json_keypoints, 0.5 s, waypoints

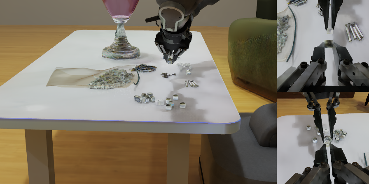R 267 122 100, 16 89 -43, 98 -10 16, 7. L 273 155 91, 4 -73 -68, -98 10 -16, 14. Camera 286 1347 365, 6 -95 -30, -100 -7 0
{"right": {"points": [247.8, 14.9, 151.2, 253.3, 122.9, 97.4, 280.2, 120.1, 101.7]}, "left": {"points": [268.4, 241.9, 173.3, 256.3, 156.2, 88.4, 289.7, 152.9, 93.8]}}

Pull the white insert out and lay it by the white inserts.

{"right": {"points": [240.4, -126.1, 176.6, 247.7, -55.8, 79.1, 267.5, -58.0, 81.1]}, "left": {"points": [242.2, 298.6, 173.8, 234.2, 248.6, 64.6, 254.1, 247.5, 65.5]}}
